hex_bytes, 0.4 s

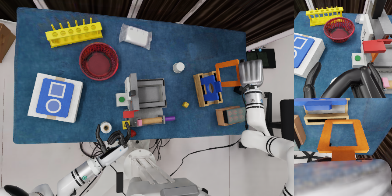R 614 698 163, 38 91 18, -21 -11 97, 49, tips -13 92 125, -29 132 148, -26 72 85, -38 80 64, -56 81 57. L 61 736 -57, -8 64 76, 100 0 10, 92, tips 31 76 130, 46 158 137, 41 79 83, 54 82 67, 68 86 54. Camera 949, 25 97 6, 97 -25 0

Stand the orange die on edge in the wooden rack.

8346EC8718A07497BAC10800800800800800800800800800800800800800800800800800800800800800004800800800800800800800800800800800800800800800
